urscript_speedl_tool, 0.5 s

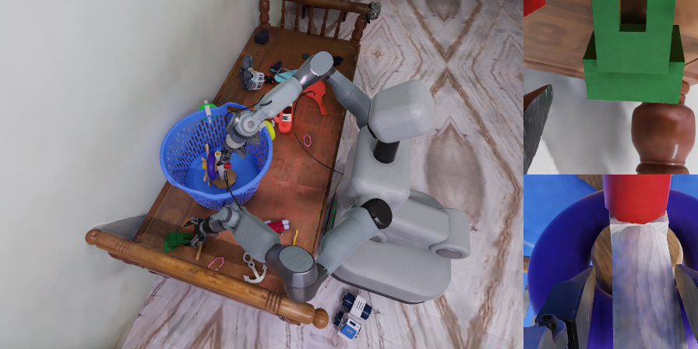R -195 1016 677, -49 87 1, -3 -1 -100, 42. L -328 1099 349, -77 63 -4, 11 8 -99, 81. Camera 1180, 0 86 51, 100 0 0

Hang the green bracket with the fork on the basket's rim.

speedl(in_tool([0.000, -0.001, 0.001, 0.00, 0.00, 0.00]), a=5) # right
rq_move(150) # right
speedl(in_tool([-0.006, -0.001, 0.053, 0.00, 0.00, 0.00]), a=5) # left
rq_move(49) # left
